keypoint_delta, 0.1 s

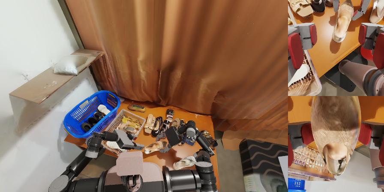R 105 1186 420, -56 82 -10, 29 8 -95, 65. L -76 974 374, 48 85 22, 57 -11 -81, 86. Camera 1268, -3 74 67, 100 4 0

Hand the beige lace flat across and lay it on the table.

R548542477525512452492500546 L500500500502500497497501504
